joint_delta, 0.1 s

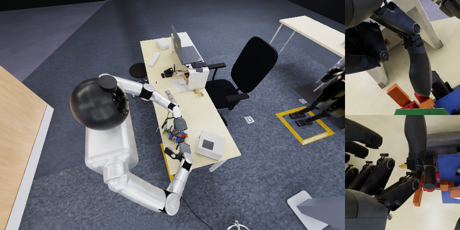R joints -42 -34 67 -82 30 26 -29, 322 -159 71, -31 13 -94, 40 92 0, 38, tips 22 90 51, 6 152 133, -22 87 78, -43 102 82, -63 120 75. L joints -60 -2 -80 -45 -50 -13 -43, 379 -4 100, 0 -1 -100, -5 100 -1, 36, tips 20 -59 61, 15 -140 138, -18 -101 59, -38 -117 63, -56 -130 67. Camera 177 -462 1081, 19 52 -83, 94 -34 0

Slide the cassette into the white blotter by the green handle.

R500500500500500500500501t500500500i500500500l500500500 L499628521277513439561507t500500500i500500500
